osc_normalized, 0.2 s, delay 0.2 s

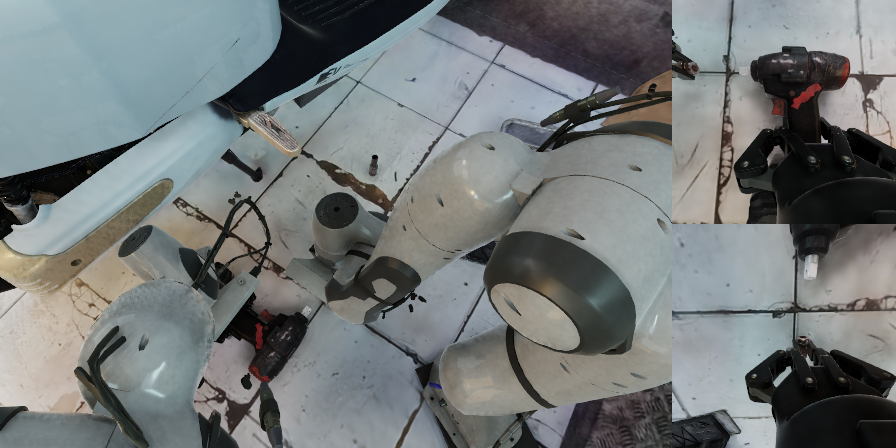R 317 -130 33, 0 0 -100, 83 56 0, 22. L 273 104 39, -35 -25 -90, -59 81 0, 56. Camera 52 -30 963, 38 -14 -92, -35 -94 0

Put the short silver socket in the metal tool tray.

[-0.002, -0.007, 0.006, -0.006, -0.006, 0.002, 1.00, 0.000, 0.000, 0.000, 0.000, 0.000, 0.000, 0.64]
